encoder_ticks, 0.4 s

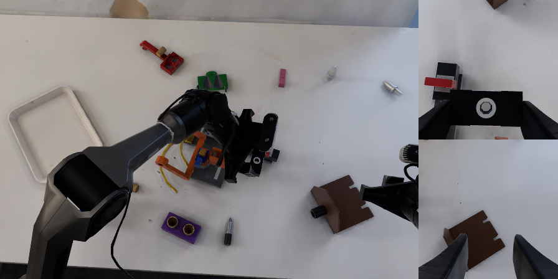R joints -10 48 -46 -1 55 0, 225 -316 249, 61 -8 -79, -11 -99 2, 38. L joints -41 125 -98 -31 56 79, 326 -79 87, -8 -46 -88, -98 21 -2, 60. Camera -1 -14 873, 43 4 -90, 6 -100 -2
1933,2599,1529,2038,2670,2052,38,1583,3466,938,1692,2684,2950,60

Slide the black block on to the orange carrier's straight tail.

1933,2599,1529,2038,2670,2052,38,1573,3468,972,1665,2676,3005,19
